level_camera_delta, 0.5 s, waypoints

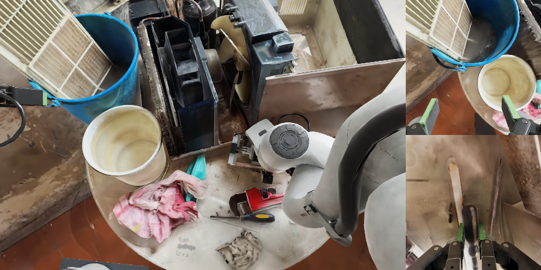R 147 827 281, 4 98 21, 20 -21 96, 22. L -369 444 289, 4 88 48, 100 0 -8, 91. Camera 844, -5 91 42, 100 6 0

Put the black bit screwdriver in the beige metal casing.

R504428468500500500478
